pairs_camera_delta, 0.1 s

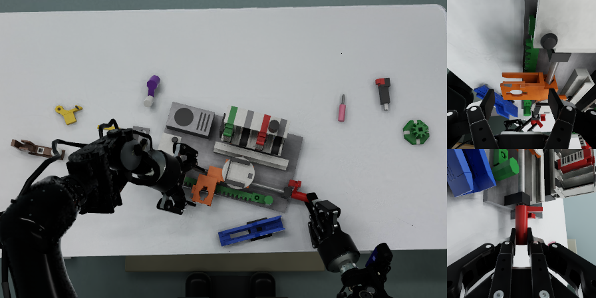R 196 115 1207, -29 -70 65, 14 -70 -70, 18. L -59 83 1179, 48 29 82, 24 -95 20, 74. Camera 1243, 0 -21 -98

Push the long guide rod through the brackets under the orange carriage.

R: position x=-2 y=+0 z=-1 rotation rx=+0.2 ry=-0.5 rz=-0.3 grip=-18 | L: position x=-13 y=-10 z=-22 rotation rx=+0.1 ry=+0.0 rz=-0.1 grip=+1
